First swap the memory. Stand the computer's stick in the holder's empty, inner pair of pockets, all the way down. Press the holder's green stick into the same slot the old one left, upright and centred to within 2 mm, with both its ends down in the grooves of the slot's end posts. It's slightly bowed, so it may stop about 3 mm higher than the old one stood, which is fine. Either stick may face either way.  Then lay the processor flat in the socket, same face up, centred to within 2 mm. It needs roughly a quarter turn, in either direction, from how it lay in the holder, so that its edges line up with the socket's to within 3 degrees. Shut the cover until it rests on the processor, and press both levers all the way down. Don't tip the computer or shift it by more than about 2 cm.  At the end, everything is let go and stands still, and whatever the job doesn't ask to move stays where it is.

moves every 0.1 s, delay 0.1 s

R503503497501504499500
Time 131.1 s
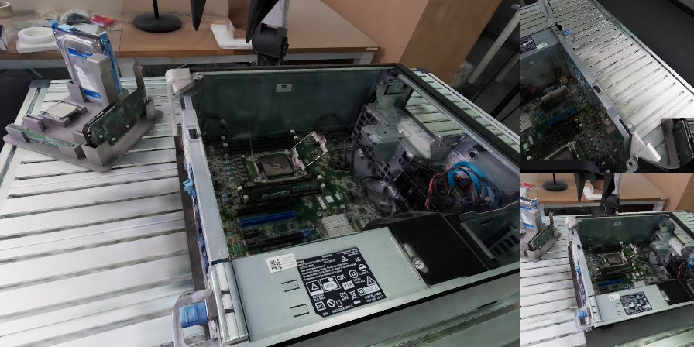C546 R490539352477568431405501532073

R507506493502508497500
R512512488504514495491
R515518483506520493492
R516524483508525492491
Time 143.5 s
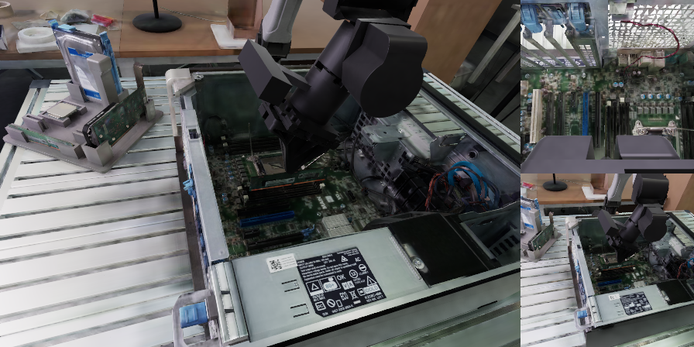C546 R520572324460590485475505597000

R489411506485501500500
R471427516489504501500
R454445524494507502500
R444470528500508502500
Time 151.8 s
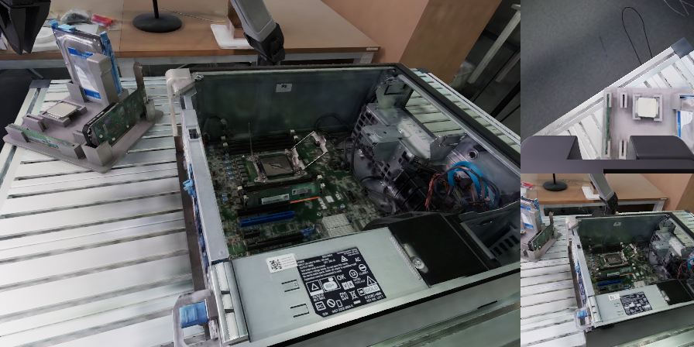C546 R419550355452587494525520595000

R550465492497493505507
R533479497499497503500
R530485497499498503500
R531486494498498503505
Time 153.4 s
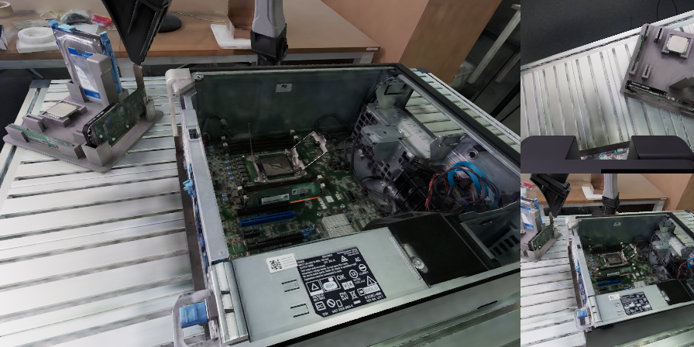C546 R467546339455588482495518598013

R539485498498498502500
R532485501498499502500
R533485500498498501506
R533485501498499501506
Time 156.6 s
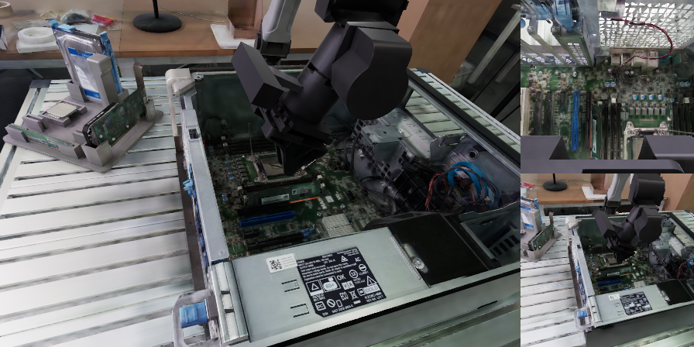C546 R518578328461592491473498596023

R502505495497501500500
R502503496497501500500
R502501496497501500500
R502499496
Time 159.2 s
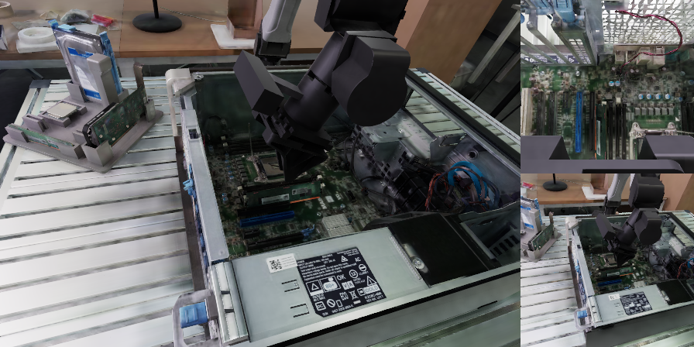C546 R519580327461591489474501597023

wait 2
R502506497
R503512494
R503512494
R503517494
R503521495
R502524496
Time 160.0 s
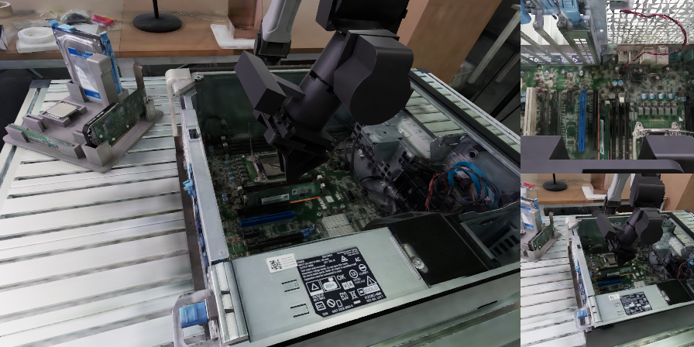C546 R519580325461591487474503596023

R502525498503501501500
R501525498503501501500
R501526499503501501500
R500527500503500501500
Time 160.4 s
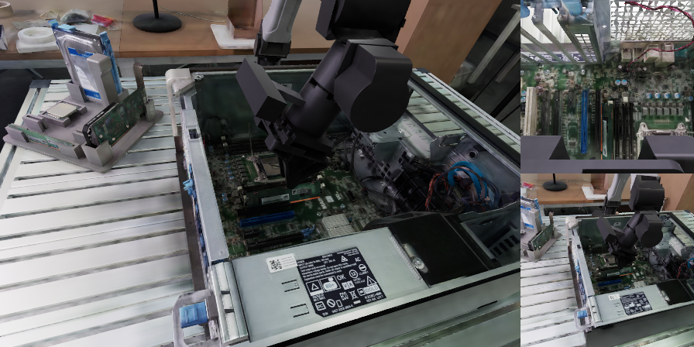C546 R520582325461591486474503597023

R500527500503500501500
R501523499503500501500
R501520498
R501518499
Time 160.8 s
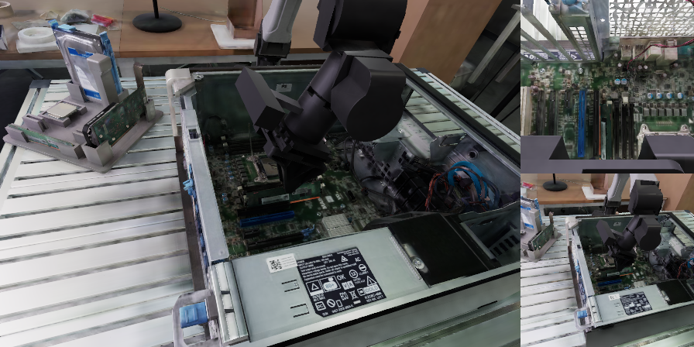C546 R520585325460591486474503597023

R500517500503500500500
R500517500503501500500
R500517500503501500500
R500515501503500500500
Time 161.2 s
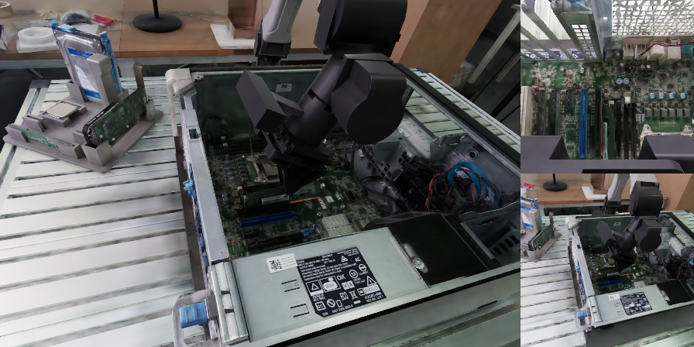C546 R520587325460591487474502597023

R500509501
R500503500
hold
hold
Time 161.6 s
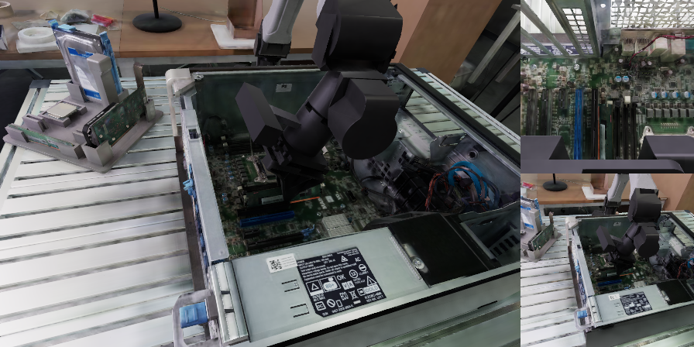C546 R520589325460591489474501597023

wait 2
R500498500
R500497499
R501496497
R502495496
R502495494
R502495495
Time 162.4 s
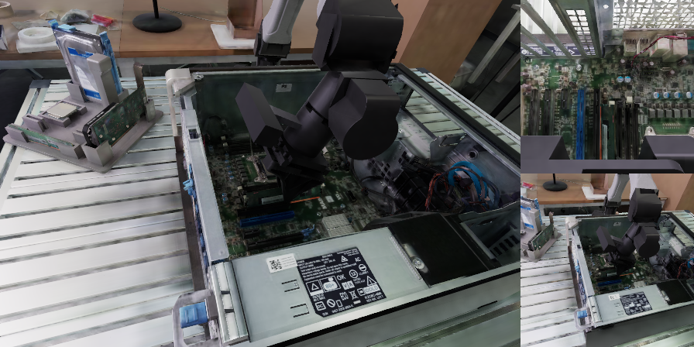C546 R520589324460591488474501597023

R502496496501500500492
R502497497501500500492
R502499498501500500492
R501500499
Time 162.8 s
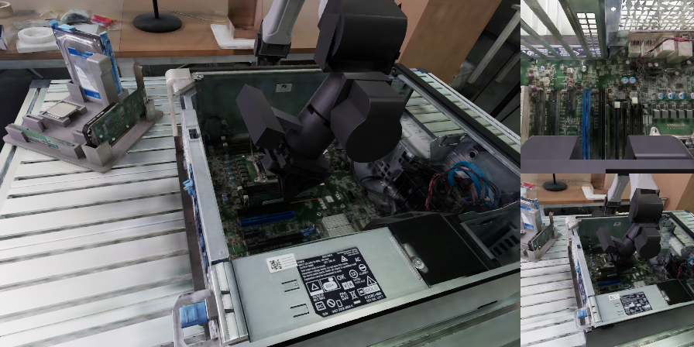C546 R520589323460591488474501597014

R501500500501500500494
hold
R501499499500500500492
R501498499
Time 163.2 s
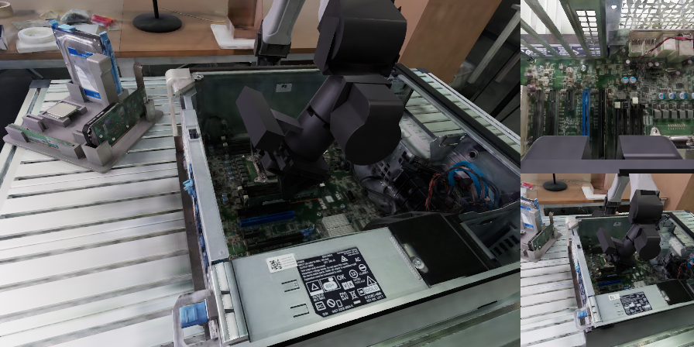C546 R520589323460591489474501597000

R501498499
R501498499
R501498500
hold
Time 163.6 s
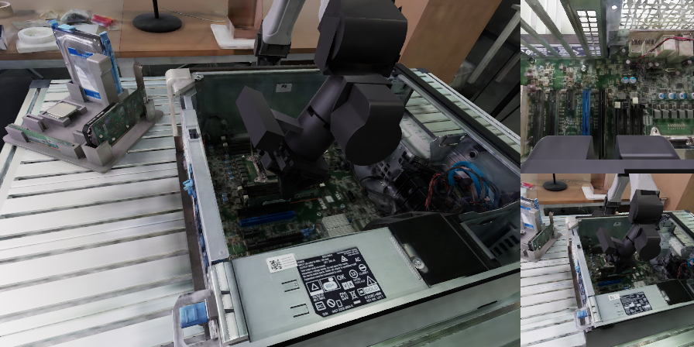C546 R520589323460591489474500597000

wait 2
R501495500
R500492500
R500488500
R500486501
R500481501
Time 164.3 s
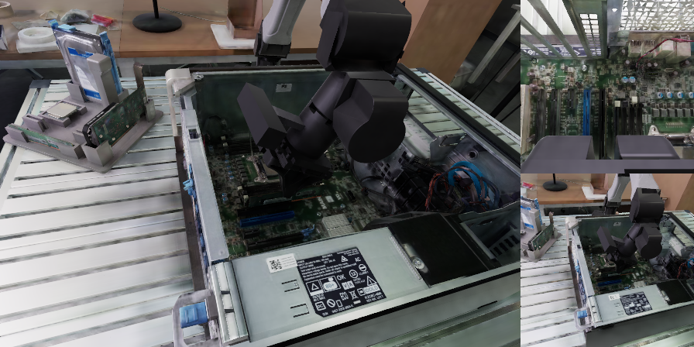C546 R520587323460591489474500597000

R499477501
R499474501
R499474502
R499480504
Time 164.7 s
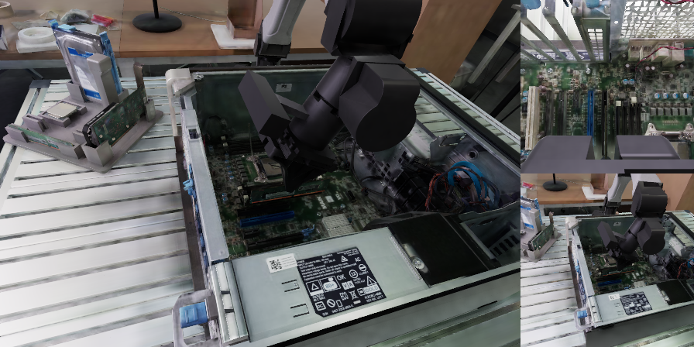C546 R520582322460591489474500597000

R499485504
R499490504
R499491503
R499490501
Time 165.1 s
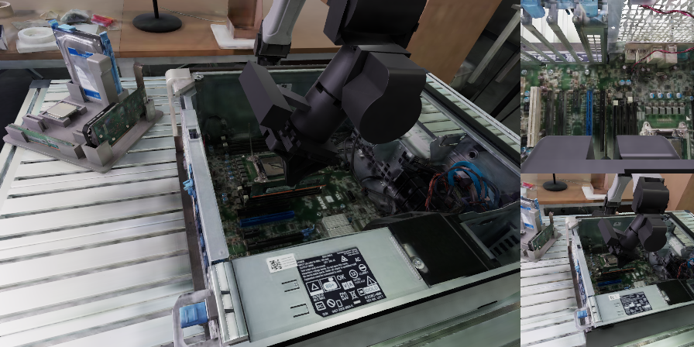C546 R520581323460591490474499597000

R499490500
R499491500
R499491499
R500492499
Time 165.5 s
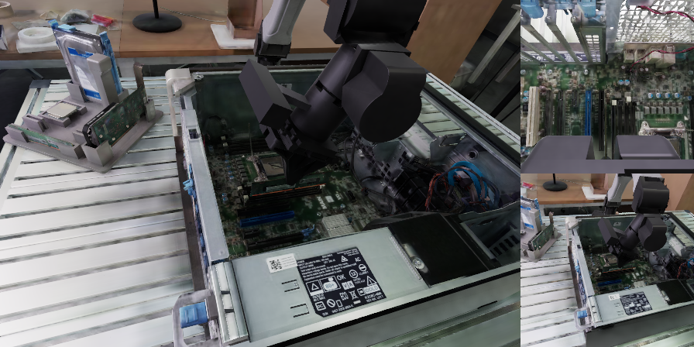C546 R520580323460591490474499597000

R500495499
R499499500
hold
hold
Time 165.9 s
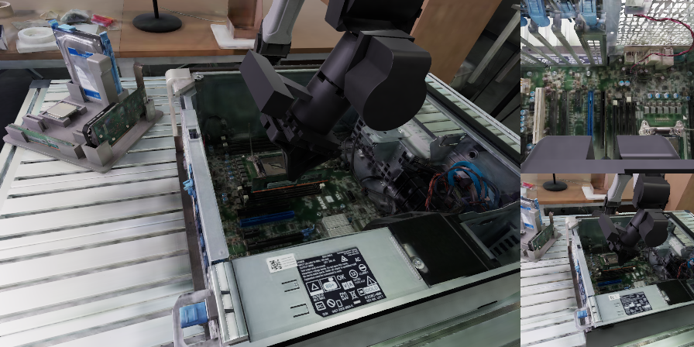C546 R520578323460591489474501597000

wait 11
R500489500498500500500
R500477500496500500500
R500456499492500499500
R500435498487500499500
R496422499485501499500
R492419503485502500500
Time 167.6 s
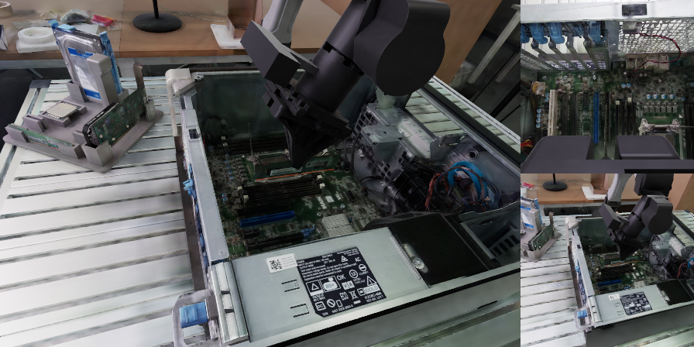C546 R520563322461590479474511596000

R475433512489504501500
R461449520493506502500
R450472524498508502500
R448487523501507502500
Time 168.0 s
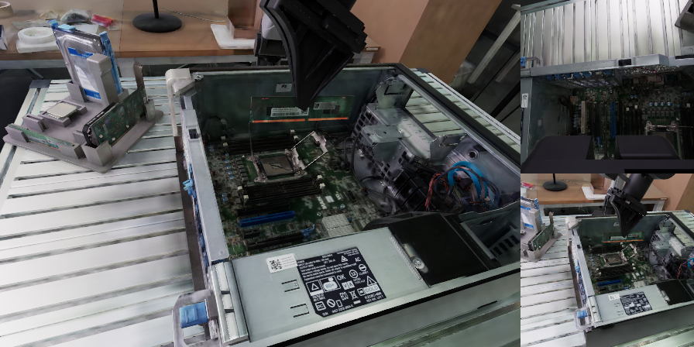C546 R512543324460586469481526595000

R453498522503505503500
R472504514504502502500
R473504511502501502500
R469502510501502501500
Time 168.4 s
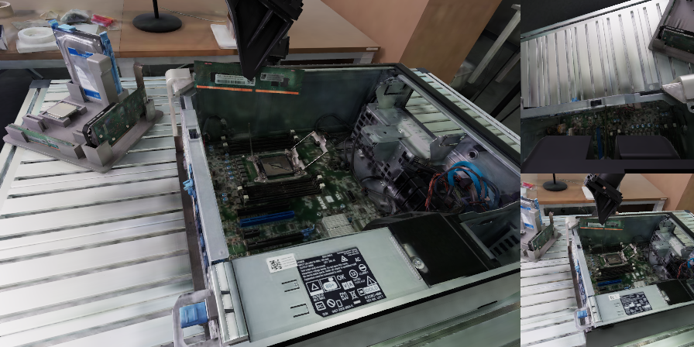C546 R499542329457586474488523597000

R462501514501503501500
R469499510
R470499510499502501500
R470500510499501501500
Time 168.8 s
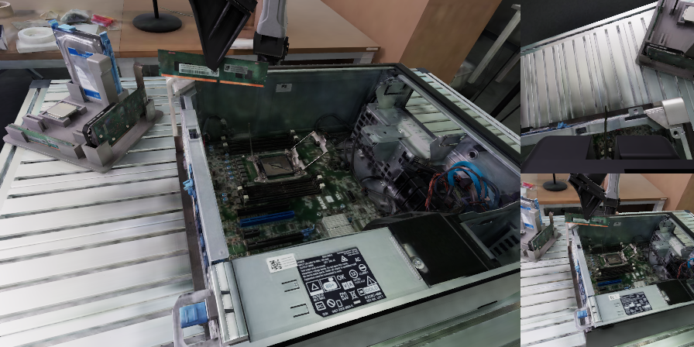C546 R487542334454586478495522597000

R465501511500502501500
R472500508
R470500508499502501500
R470501509499502500500
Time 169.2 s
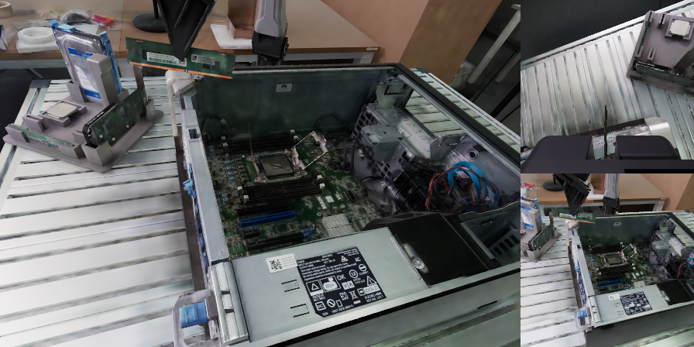C546 R476542338452586481500522598000

R464500512499502500500
R472500509
R471500510500501501500
R470500509500501501500
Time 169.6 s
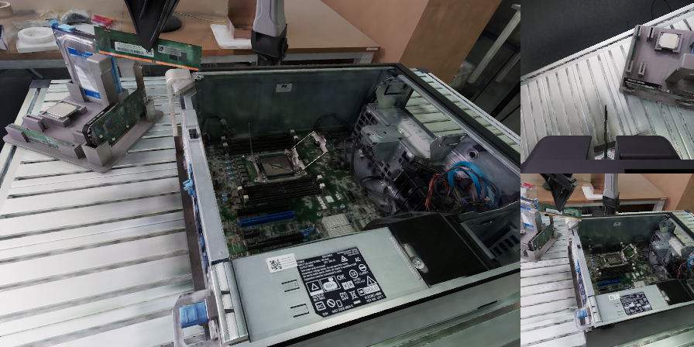C546 R465542342451586484506522597000

R465500511500502501500
R471500508
R468500507500502501500
R467500504499502501500
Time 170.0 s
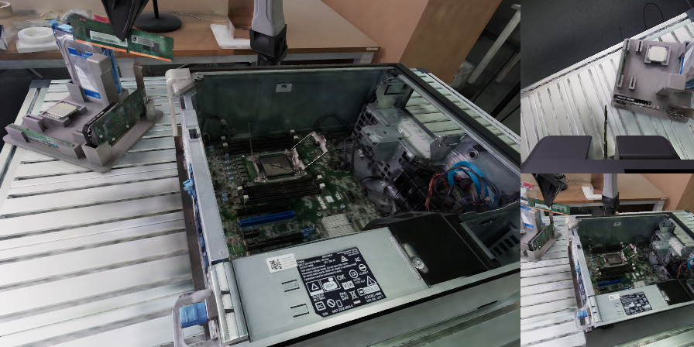C546 R455541348450585487511521597000

R460501505499502501500
R468506503
R466508504501502500500
R466507504501502499500
